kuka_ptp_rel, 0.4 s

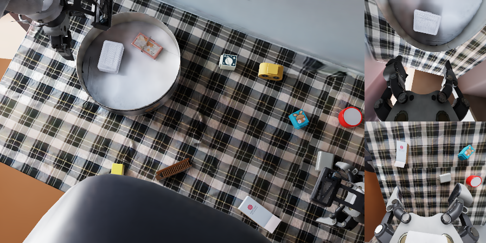R joints -40 -10 31 -108 -35 -57 39, 329 -285 133, 1 45 -89, 100 -3 0, 121. L joints -9 -26 24 -87 19 -41 -52, 418 386 126, 3 -8 -100, -92 -40 1, 94. Camera 193 -1 999, 17 8 -98, 42 -91 0

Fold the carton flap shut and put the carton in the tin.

R: PTP_REL {A1 51.62, A2 -3.54, A3 -58.91, A4 1.34, A5 -14.72, A6 -0.01, A7 -22.74}
R: GRIP(113.5)
L: PTP_REL {A1 -1.82, A2 16.14, A3 -4.49, A4 -1.47, A5 -1.92, A6 -6.68, A7 7.59}
L: GRIP(93.5)
